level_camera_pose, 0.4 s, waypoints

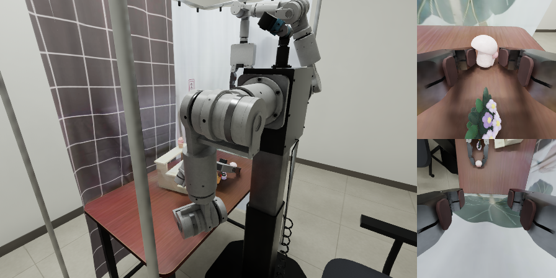R 208 160 1343, -2 100 -3, -80 0 60, 101. L 165 629 1167, 55 46 69, 78 1 -62, 46. Camera 651, 0 34 94, 100 0 0
R552540586498600497420500560101 L541657542555546569578501438046

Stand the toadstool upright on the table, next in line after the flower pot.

R552540586498600496420500560101 L541658542556547569578501437046
